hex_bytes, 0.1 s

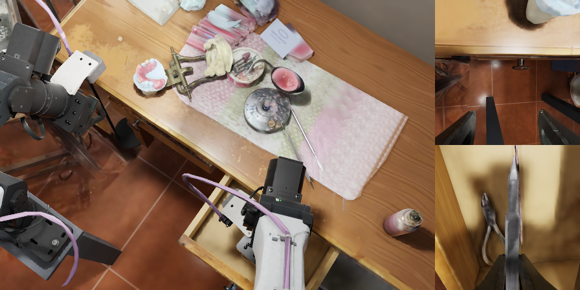R 89 881 82, 4 100 -3, 65 0 76, 9. L -235 829 317, 35 91 21, 81 -18 -55, 50. Camera 887, 0 96 29, 100 0 0

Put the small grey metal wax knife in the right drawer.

80B7DC8997F48067D7FFF8008008008008008006FC
